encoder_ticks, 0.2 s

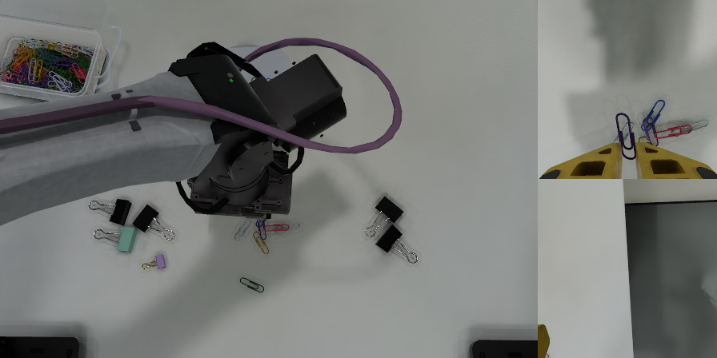R joints -13 77 97 -83 -6 -12, 277 -359 314, 46 -1 -89, 1 -100 1, 94. L joints -57 106 70 -53 0 -53, 182 33 51, 2 -2 -100, -7 -100 2, 7. Camera -3 -3 695, 31 2 -95, 1 -100 -1
1897,2927,3155,1104,1983,1908,94,1402,3250,2845,1446,2047,1450,7

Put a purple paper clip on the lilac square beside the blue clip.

1897,2927,3155,1104,1983,1908,94,1475,3374,3013,1381,2049,1517,1
